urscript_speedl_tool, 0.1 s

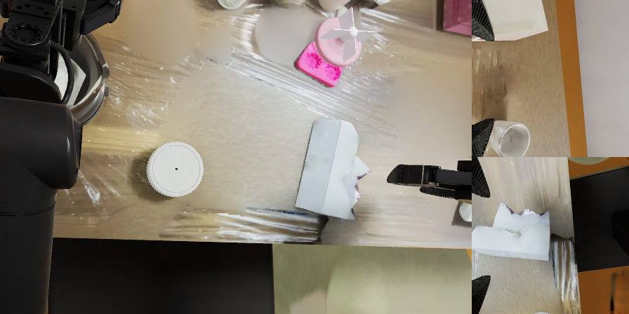R 477 730 32, -41 91 6, -90 -41 14, 94. L -31 684 322, 12 59 80, 99 -1 -14, 95. Camera 851, 28 96 9, 96 -28 0

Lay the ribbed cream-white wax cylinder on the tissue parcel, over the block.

speedl(in_tool([0.002, -0.015, 0.002, -0.01, 0.01, 0.03]), a=5) # right
rq_move(1) # right
speedl(in_tool([0.000, 0.000, 0.000, 0.00, 0.00, 0.00]), a=5) # left
rq_move(0) # left
